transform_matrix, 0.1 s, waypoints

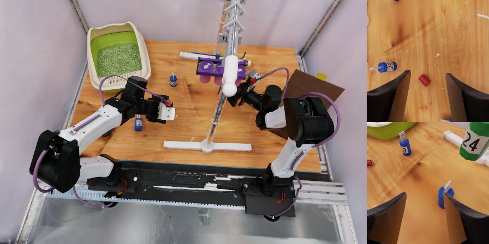R 389 -147 119, 64 77 -6, 77 -64 -4, 54. L 262 114 136, 29 -76 -58, -86 6 -50, 54. Camera -193 27 921, 46 2 -89, 6 -100 1
right matrix: 0.067 0.768 0.637 0.389 0.019 -0.640 0.769 -0.147 0.998 -0.039 -0.057 0.119; gripper: 0.054
left matrix: -0.416 -0.862 0.291 0.262 -0.650 0.058 -0.758 0.114 0.636 -0.504 -0.584 0.136; gripper: 0.054

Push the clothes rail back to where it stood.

right matrix: 0.156 0.859 0.487 0.320 0.225 -0.511 0.830 -0.171 0.962 -0.020 -0.273 0.089
left matrix: -0.052 -0.994 0.096 0.181 -0.731 -0.027 -0.682 0.129 0.681 -0.106 -0.725 0.086; gripper: 0.062
